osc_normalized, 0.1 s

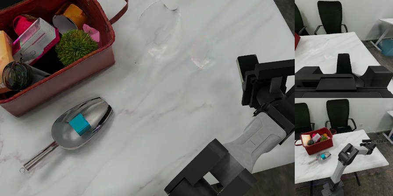R 160 -491 78, 78 -42 -47, -47 -88 1, 49. Camera 1 -33 959, 31 -22 -93, -58 -81 0

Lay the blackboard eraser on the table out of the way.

[-0.004, 0.004, -0.060, 0.000, 0.000, 0.000, 0.83]
